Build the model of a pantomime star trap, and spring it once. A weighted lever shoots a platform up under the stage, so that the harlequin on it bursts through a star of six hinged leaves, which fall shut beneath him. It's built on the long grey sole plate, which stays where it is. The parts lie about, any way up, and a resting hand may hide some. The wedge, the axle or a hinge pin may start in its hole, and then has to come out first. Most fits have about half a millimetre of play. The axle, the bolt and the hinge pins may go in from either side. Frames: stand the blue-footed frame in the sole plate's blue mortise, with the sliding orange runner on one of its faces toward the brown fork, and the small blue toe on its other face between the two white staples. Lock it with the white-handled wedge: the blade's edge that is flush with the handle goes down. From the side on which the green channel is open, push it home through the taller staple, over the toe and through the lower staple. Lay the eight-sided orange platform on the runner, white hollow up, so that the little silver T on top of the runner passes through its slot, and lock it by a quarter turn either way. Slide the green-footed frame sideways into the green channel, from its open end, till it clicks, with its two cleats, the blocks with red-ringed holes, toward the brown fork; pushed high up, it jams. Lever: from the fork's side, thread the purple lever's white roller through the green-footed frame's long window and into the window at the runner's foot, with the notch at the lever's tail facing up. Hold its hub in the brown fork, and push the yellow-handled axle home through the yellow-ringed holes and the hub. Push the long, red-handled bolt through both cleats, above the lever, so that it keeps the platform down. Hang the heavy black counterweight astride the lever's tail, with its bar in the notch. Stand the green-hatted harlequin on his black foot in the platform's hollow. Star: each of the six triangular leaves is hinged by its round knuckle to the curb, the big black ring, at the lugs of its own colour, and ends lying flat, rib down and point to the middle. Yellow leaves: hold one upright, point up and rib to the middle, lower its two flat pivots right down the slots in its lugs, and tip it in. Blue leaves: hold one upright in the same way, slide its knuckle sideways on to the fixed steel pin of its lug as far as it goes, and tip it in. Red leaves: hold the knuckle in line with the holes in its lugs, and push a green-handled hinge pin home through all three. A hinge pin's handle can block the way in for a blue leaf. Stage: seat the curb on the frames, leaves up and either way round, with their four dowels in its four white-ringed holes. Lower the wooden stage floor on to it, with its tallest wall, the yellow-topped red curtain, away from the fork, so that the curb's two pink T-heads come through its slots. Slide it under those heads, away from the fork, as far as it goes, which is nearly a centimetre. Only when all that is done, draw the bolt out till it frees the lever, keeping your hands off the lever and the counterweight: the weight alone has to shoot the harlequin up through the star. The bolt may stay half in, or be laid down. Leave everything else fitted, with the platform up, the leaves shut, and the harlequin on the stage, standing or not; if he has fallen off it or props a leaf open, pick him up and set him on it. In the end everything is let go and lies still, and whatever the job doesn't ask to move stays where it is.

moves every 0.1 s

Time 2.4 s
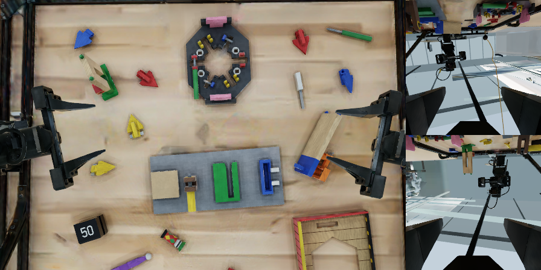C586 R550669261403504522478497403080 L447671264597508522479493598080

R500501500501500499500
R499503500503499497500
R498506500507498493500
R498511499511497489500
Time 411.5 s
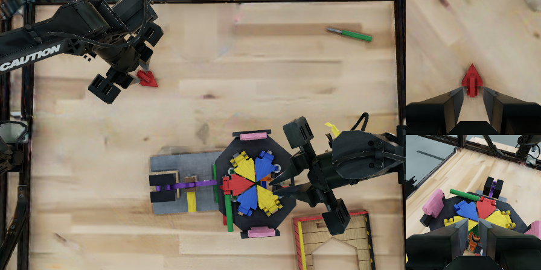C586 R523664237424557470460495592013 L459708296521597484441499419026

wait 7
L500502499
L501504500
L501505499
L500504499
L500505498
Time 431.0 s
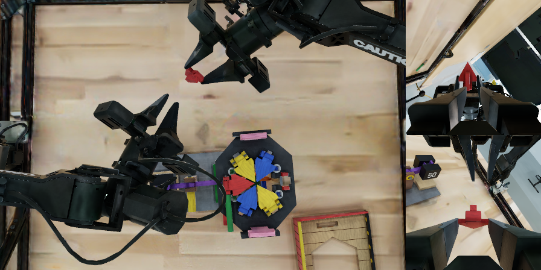C586 R489663286424549458436444553038 L481658276538536585436443552019

R503498501
hold
hold
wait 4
R500500498501500500490
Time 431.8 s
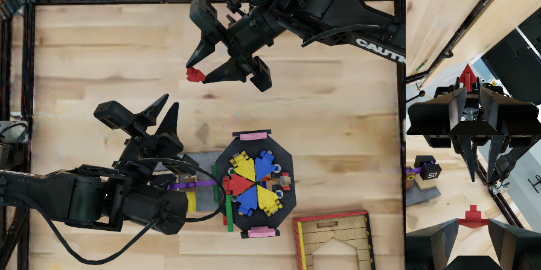C586 R490662286423549458436444552038 L481658276538536585436443552019

R500499494505498501490
R501497488510496503490
R503495482514494505490
R504495476518493506490
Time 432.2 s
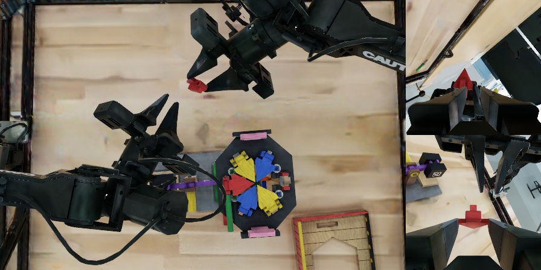C586 R491661282424551459435437542038 L481658276538536585436443552019

R506494473522491507490
R508493469526489509490
R511493467528488510490
R514493467530488511490
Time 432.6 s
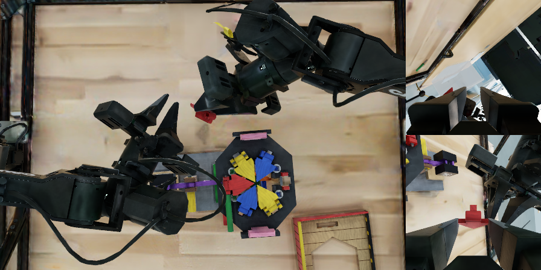C586 R494658268424555467441419502038 L481658276538536585436443552019

R516493466532487511490
R519492467533486512490
R522493468534486512490
R524493470534486512490
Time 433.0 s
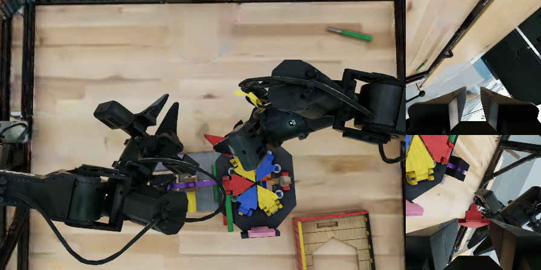C586 R501654255421556474456420459038 L481658276538536585436443552019

R525494473534486512490
R526495476534487512490
R526496480532488512490
R526497483531488512490
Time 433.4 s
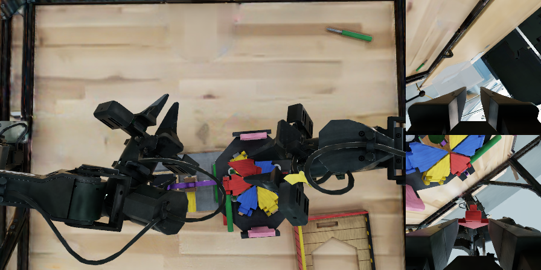C586 R513652245416551485483448417038 L481658276538536585436443552019

R525497487529490511490
R523497489527492510490
R521499491524493509490
R519500494521494508490
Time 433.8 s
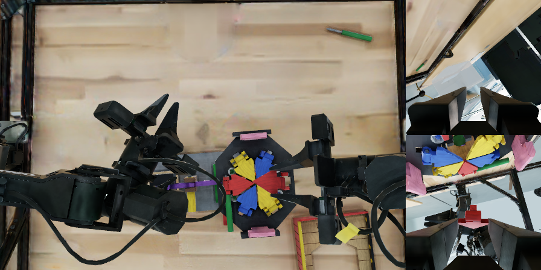C586 R522651240411544491500480402038 L481658276538536585436443552019

R516501496518495506490
R513499497515496505490
R509500498511498504490
R505500499506499502490
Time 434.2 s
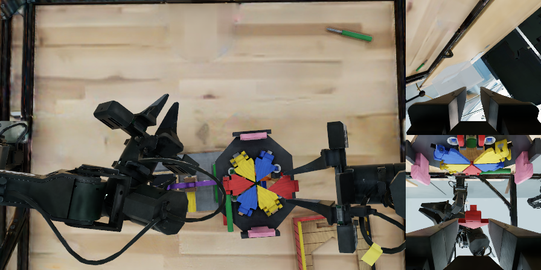C586 R526651238409540493507499400038 L481658276538536585436443552019

R502500501
hold
hold
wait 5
R499506500
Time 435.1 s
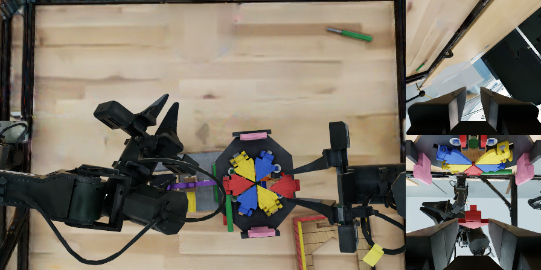C586 R526651239409540494506500400038 L481658276538536585436443552019

R497519499
R496535499
R498544500
R501541501
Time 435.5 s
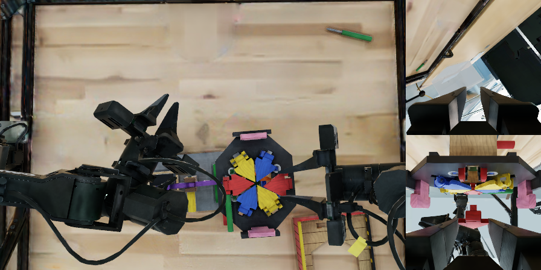C586 R526664239409540494506500400038 L481658276538536585436443552019

R502529500
R502513501
R501503500
hold
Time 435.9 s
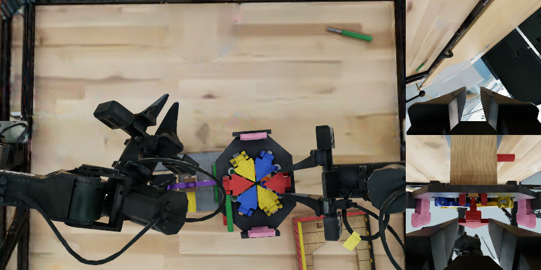C586 R527669239409540494506500400038 L481658276538536585436443552019

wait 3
R499501501500500499490
R499502501500499497490
R500503501
R500505500
R500506499
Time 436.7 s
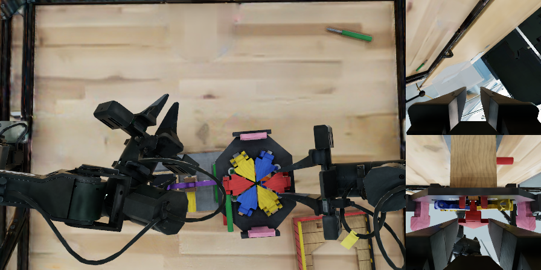C586 R526670239410542493507499400038 L481658276538536585436443552019

R500505500
R500505500
R500506501
R500506500
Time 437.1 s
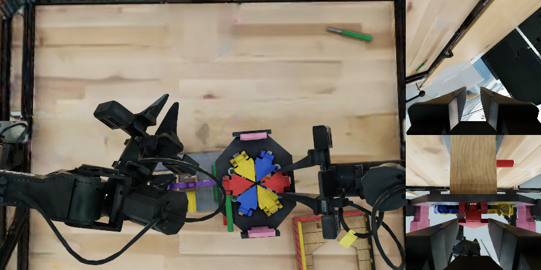C586 R526672239410542493508499400038 L481658276538536585436443552019

R500505500
R500504500
R500505501
R500507500
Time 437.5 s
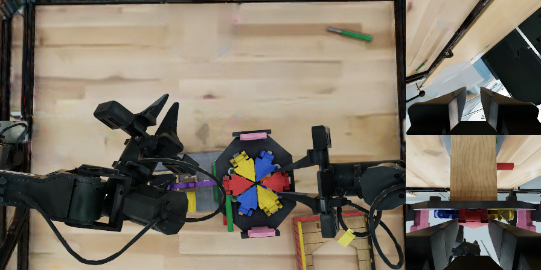C586 R526674239410542493507499400038 L481658276538536585436443552019

R500505500
R500503500
hold
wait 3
R500501500500500500514
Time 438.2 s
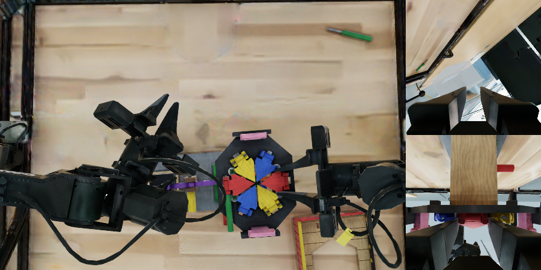C586 R526675239410542493507499400038 L481658276538536585436443552019

R500500500500500500508
R500500500500500500506
hold
hold
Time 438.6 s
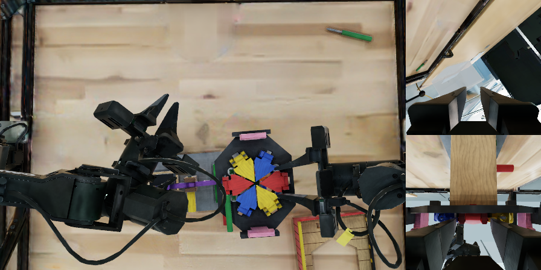C586 R526675239410542493508499400045 L481658276538536585436443552019

hold
R500493500
R501485500
R501475500
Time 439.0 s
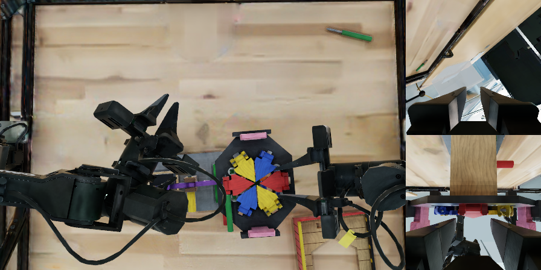C586 R526672239410542493507499400045 L481658276538536585436443552019

R501469500
R501460500
R501452500
R502450500
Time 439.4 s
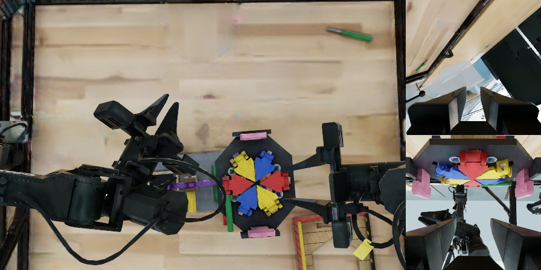C586 R526654239410542493508499400045 L481658276538536585436443552019

R502452501
R501461501500500500484
R500467500500500500484
R500483499500500500490
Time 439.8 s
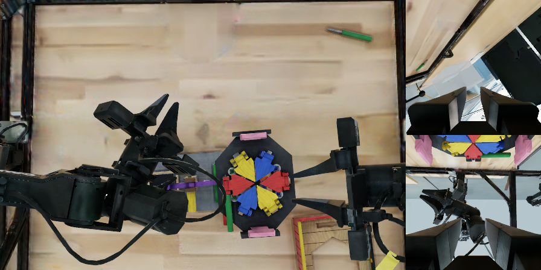C586 R526639239410542493508499400030 L481658276538536585436443552019

R500494500
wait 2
R499503503501501499500
R496509511503503497500
R493518523506505494500
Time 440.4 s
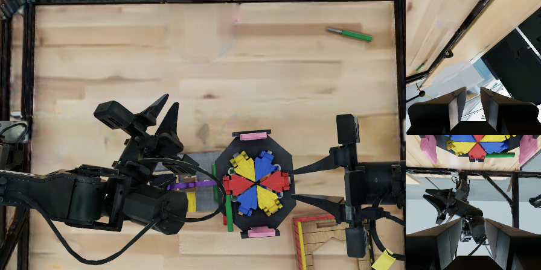C586 R525641242411544497505502400030 L481658276538536585436443552019

R491526536509507490500
R492534547511509486500
R496541557512510482500
R502546566511511480500
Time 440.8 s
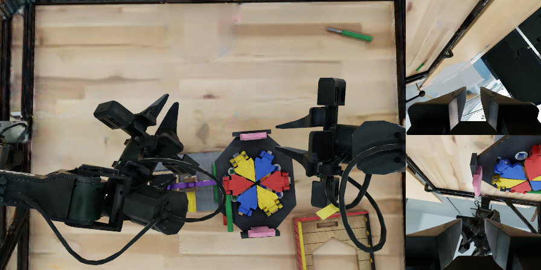C586 R524655262423561515494517402030 L481658276538536585436443552019

R511549571509511477500
R522551574507511475500
R533553575504511474500
R543553571500510474500
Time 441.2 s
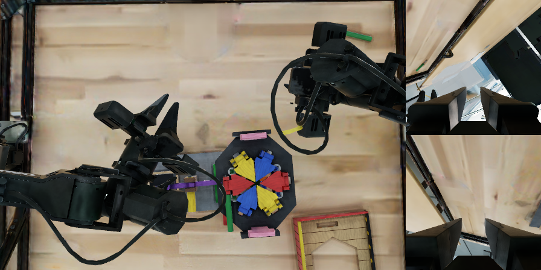C586 R535676292452582530488528405030 L481658276538536585436443552019

R552552564496509475500
R559549555492509477500
R563545546490508479500
R564541535488507482500
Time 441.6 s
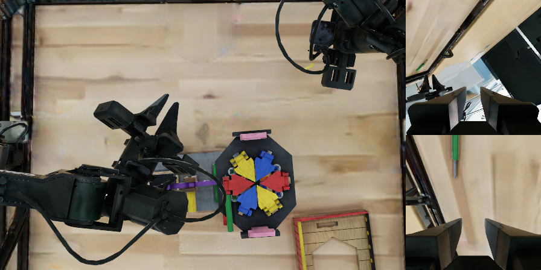C586 R559695312483596523484521403030 L481658276538536585436443552019

R561536525487506486500
R556531516487506489500
R549525509487505492500
R540520504489504495500
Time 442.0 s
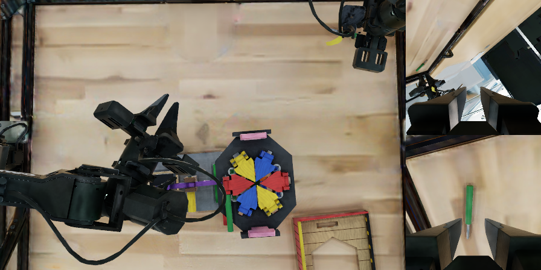C586 R581707317498600506478505403030 L481658276538536585436443552019

R529514501492503497500
R516508500495501499500
R506503500
hold
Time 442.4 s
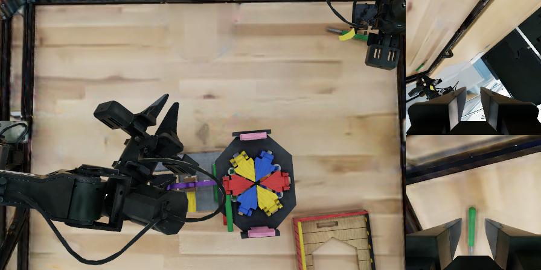C586 R587710317500600500477499403030 L481658276538536585436443552019

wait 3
R500502500
R500504500501501500500
R500505500
R500505501
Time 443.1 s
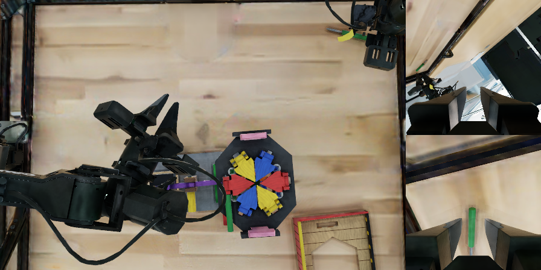C586 R586711317499600500477500403030 L481658276538536585436443552019

R500504501500501500500
R500505500
R501505501500502499500
R501504500
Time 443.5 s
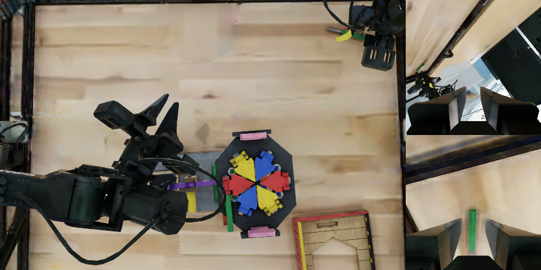C586 R586713317500600500475500403030 L481658276538536585436443552019

R500504500
R500505500
R500505500
R500504500
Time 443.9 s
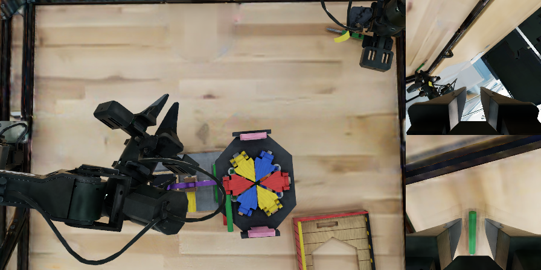C586 R586715317500600500475500403030 L481658276538536585436443552019

R500505500
R501505500
R501505500
R500504500
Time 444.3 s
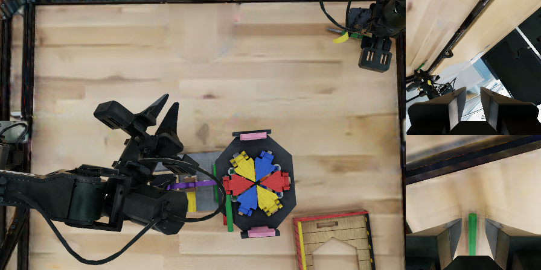C586 R586716317500600500475500403030 L481658276538536585436443552019

R500503500
hold
R501501500500500500471
R501500500500500500471
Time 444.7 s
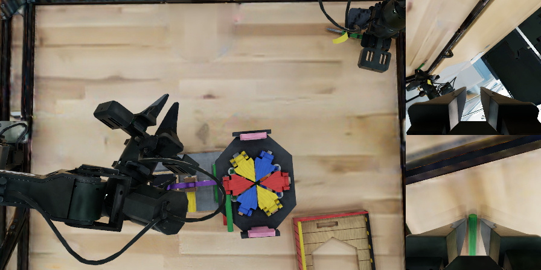C586 R586717318500600500475500403014 L481658276538536585436443552019

R500500500500500500483
R500500500500500500491
R500500500500500500491
R500500500500500500491
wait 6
L505502497498502499500
L518507489493505496500
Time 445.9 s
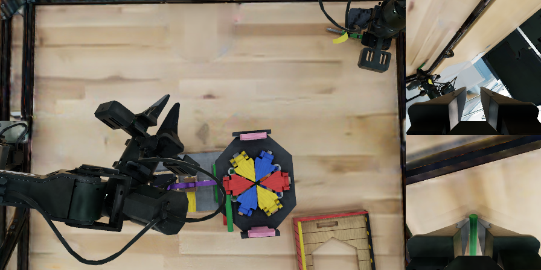C586 R586717318500600500475500403010 L483658275540537584436445554019

L536513478486509493500
L551517466480513490500
L560518457476515488500
L562517451475517488500
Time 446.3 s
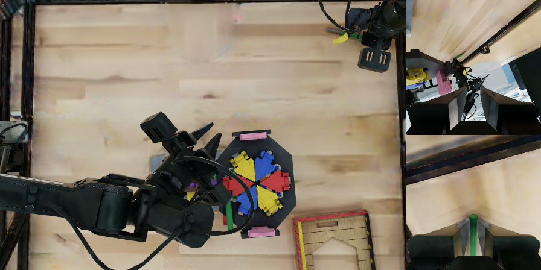C586 R586717318500600500475500403010 L500665263556550567441467574019

L559513449476518489500
L551509452479517490500
L539505460483514492500
L524502475489508495500
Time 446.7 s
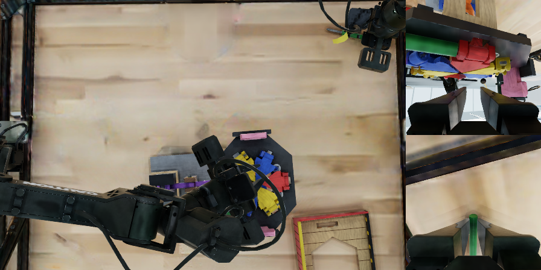C586 R586717318500600500475500403010 L521670243575557534458501591019

L509501489496503498500
L501501498
hold
hold
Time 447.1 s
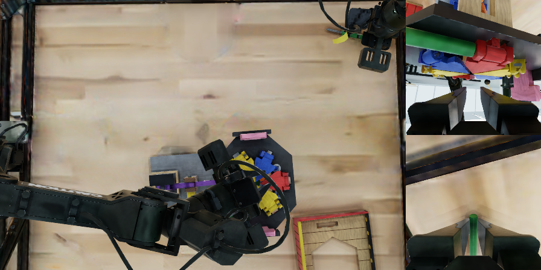C586 R586717318500600500475500403010 L522670241576557532459504591019

hold
R500494500
R500489500
R500483501
R501481499
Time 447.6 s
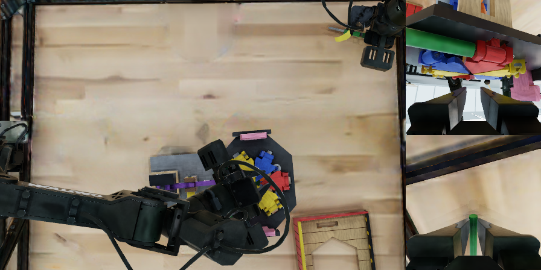C586 R586713317500600500475500403010 L522670241576557532459504591019

R500487500
R500496500
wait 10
R496497500500497501491
R485492499501490501491
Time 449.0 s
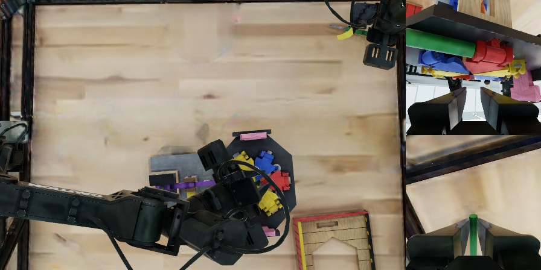C586 R586710317500600500477500403010 L522670241576557532459504591019

R470484497503479501491
R455476492504468502491
R444469485504460503491
R437463476505454504491
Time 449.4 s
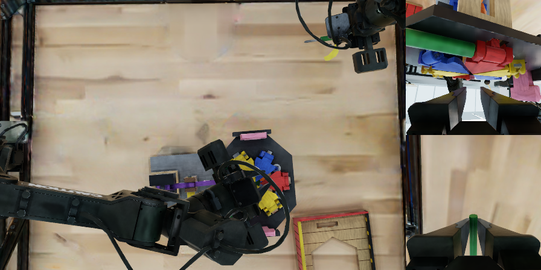C586 R570702315496600504515504401010 L522670241576557532459504591019

R434459465506450505491
R435456454507448505491
R441455445507447506491
R449456438507448506491
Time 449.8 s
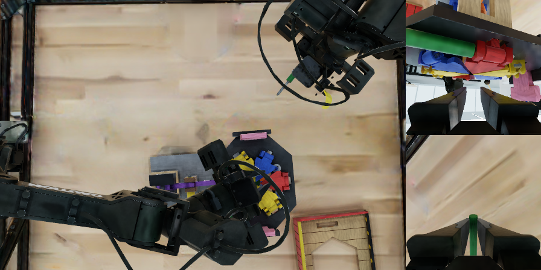C586 R542683295484599505581516443010 L522670241576557532459504591019

R460458437506452505491
R471463440506457505491
R481468448505464505491
R488476460504473504491
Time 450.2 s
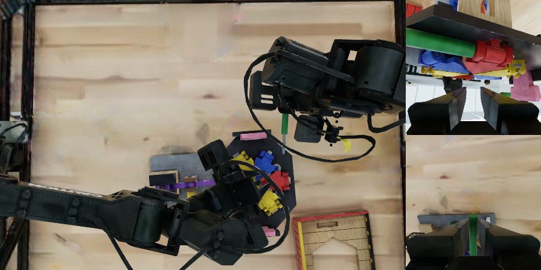C586 R531670275476597501597523492010 L522670241576557532459504591019

R494486475502484502491
R498495491501494501491
hold
hold
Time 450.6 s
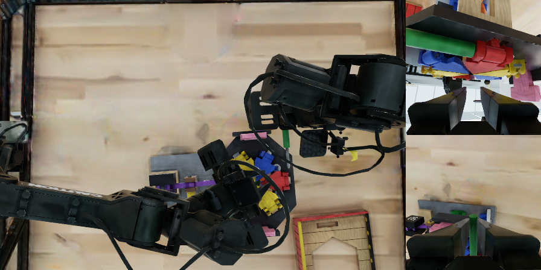C586 R529666269474597499596526506010 L522670241576557532459504591019

hold
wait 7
R499511500
R499534500
R499539500
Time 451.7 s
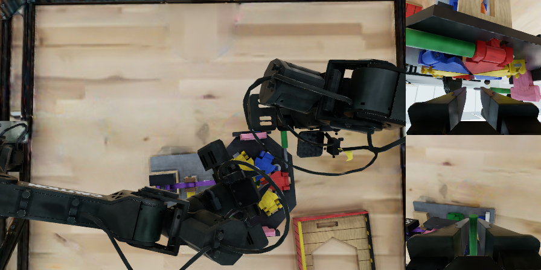C586 R529672269475597499597525506010 L522670241576557532459504591019

R499523500
R499504500
hold
hold
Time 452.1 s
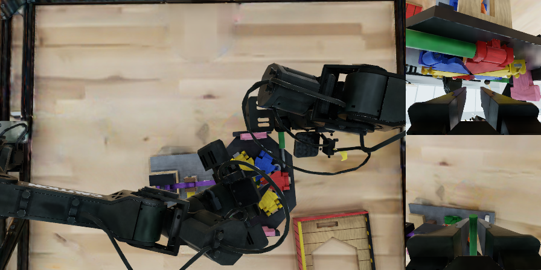C586 R529677269474597499596526506010 L522670241576557532459504591019

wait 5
L501502500499500501493
L501503501499500500493
L500503500500500500495
L500505500
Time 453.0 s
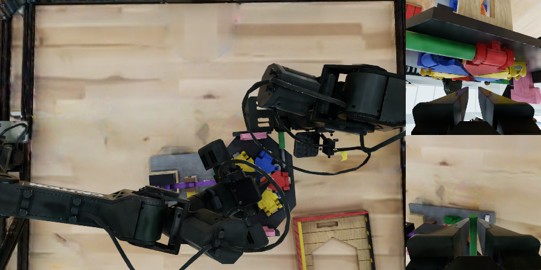C586 R529677269474597499596526506010 L522671241576557531459504591013

L500505499
L500505500
L500504500
L500503500
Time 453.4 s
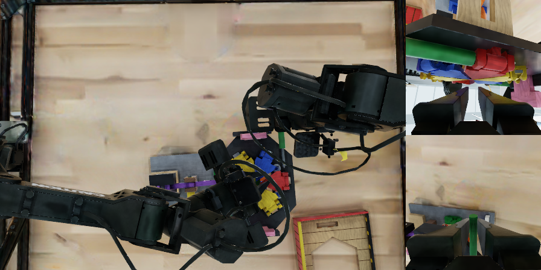C586 R529677269474597499596526506010 L522672241576557531459504591013

L500503500
L500504500
L500504500
L500504500
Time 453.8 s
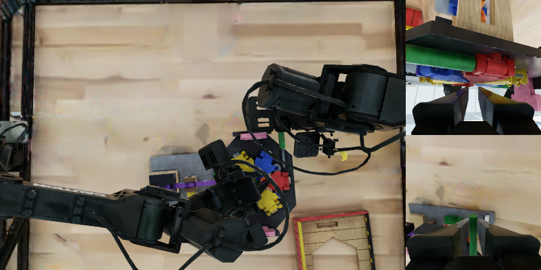C586 R529677269474597499596526506010 L522673241576557531459504591013

L500504500
L500504500
L500503500
L500504500
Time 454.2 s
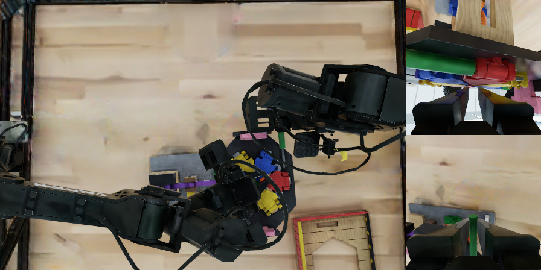C586 R529677269474597499596526506010 L523674241576557532459504591013

L500503500
L500500500
hold
hold
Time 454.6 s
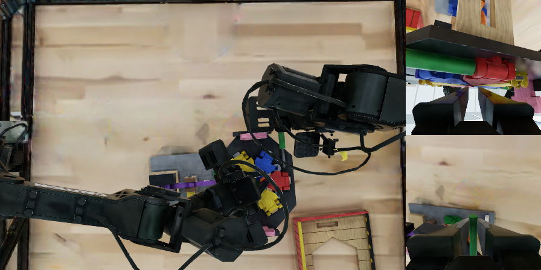C586 R529677269474597499596526506010 L523674241576557532459504591013

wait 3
L500501500
L500502500
L500503500
L500503500
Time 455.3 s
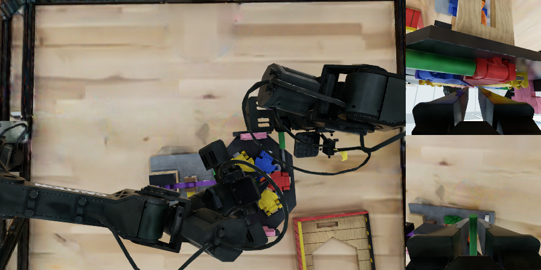C586 R529677269474597499596526506010 L523674241576557532459504591013

L500500500
hold
hold
hold
